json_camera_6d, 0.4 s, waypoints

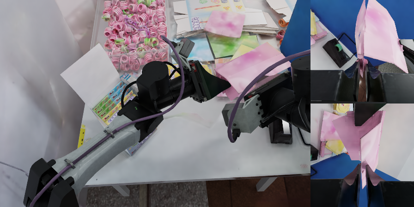R 242 -48 571, -32 -31 89, -36 -83 -42, 9. L 177 -52 643, 90 -41 15, 24 18 -95, 9. Camera 855, -13 -53 -84
{"right": {"position": [0.242, -0.048, 0.571], "rotation": [-0.873, 0.462, -0.153, -0.365, -0.829, -0.423], "gripper": 0.009}, "left": {"position": [0.177, -0.052, 0.643], "rotation": [-0.361, -0.896, -0.258, 0.238, 0.179, -0.955], "gripper": 0.009}}

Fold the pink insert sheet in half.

{"right": {"position": [0.242, -0.048, 0.571], "rotation": [-0.873, 0.462, -0.153, -0.365, -0.829, -0.423], "gripper": 0.000}, "left": {"position": [0.172, -0.064, 0.618], "rotation": [-0.430, -0.896, 0.113, 0.076, -0.161, -0.984], "gripper": 0.000}}
